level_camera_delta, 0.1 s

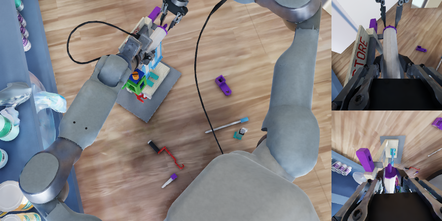R -2 1066 630, -34 91 -25, 82 16 -55, 31. L -62 1068 545, 30 72 63, 82 14 -55, 43. Camera 1433, 0 96 27, 100 0 0

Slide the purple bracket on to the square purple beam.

R510470509501501501526 L500500500500500500457
